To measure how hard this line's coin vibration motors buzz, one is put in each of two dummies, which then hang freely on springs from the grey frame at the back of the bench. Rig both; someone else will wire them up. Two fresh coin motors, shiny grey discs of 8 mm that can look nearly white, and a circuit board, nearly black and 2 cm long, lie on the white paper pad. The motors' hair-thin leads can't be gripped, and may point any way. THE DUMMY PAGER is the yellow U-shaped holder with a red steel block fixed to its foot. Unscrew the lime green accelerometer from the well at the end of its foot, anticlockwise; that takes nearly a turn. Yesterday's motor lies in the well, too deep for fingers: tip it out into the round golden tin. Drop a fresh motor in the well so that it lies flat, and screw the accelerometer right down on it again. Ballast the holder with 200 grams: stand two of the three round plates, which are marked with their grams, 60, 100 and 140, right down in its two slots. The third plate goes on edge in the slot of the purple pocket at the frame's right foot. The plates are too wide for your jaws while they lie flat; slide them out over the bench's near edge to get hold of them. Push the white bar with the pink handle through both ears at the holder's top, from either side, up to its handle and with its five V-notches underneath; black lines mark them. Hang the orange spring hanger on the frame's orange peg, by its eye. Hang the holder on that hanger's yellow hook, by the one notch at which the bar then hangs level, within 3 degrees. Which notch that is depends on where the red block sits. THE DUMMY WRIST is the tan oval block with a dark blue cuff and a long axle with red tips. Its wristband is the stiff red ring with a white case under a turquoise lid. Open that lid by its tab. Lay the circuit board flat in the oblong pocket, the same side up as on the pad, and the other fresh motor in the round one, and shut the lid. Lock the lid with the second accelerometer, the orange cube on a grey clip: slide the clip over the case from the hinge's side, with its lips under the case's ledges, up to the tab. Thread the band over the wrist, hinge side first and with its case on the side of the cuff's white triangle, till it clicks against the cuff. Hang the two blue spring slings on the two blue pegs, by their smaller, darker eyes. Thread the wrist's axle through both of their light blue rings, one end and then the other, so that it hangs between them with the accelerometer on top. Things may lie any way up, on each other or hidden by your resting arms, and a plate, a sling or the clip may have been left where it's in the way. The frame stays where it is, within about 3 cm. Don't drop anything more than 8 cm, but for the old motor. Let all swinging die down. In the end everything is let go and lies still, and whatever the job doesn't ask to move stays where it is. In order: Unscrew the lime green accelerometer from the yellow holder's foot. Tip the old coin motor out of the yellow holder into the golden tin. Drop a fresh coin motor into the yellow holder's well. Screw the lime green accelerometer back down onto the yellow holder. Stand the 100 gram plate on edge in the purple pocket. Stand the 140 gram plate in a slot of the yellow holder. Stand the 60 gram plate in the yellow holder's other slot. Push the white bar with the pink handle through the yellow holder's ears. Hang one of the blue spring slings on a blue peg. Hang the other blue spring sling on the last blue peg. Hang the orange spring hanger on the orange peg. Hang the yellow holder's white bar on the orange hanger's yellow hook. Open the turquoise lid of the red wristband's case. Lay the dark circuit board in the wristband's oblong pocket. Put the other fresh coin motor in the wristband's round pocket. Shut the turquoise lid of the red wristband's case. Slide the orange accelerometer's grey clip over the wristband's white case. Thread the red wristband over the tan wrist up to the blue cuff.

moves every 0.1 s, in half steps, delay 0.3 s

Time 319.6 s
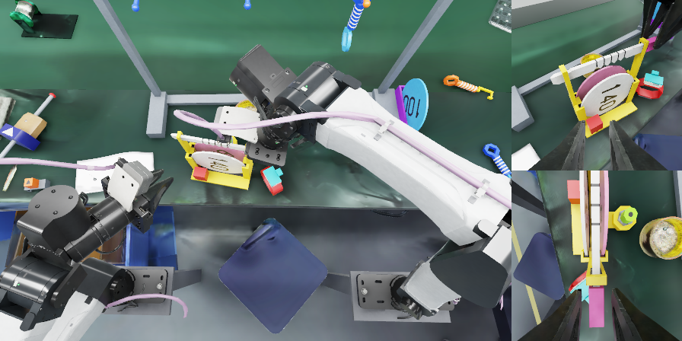C572 R499635303469595507517498598024 L458631288556544570578501437020

R499500501501500501492
R499498501501500501494
R497496503501500501495
R499496501501500501495
